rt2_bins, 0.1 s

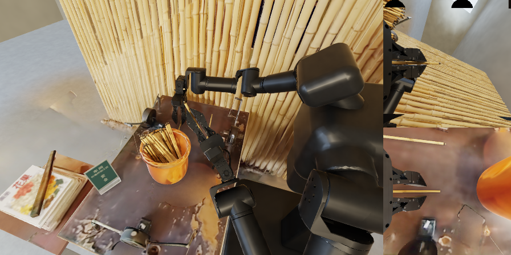R 577 -267 49, -3 18 -98, 99 15 0, 28. L 419 -17 374, 74 -58 33, -67 -65 37, 9. Camera 251 476 840, 22 -66 -72, -95 -32 0

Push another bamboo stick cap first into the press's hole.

0 128 128 128 128 128 128 188 139 132 129 131 126 139 255
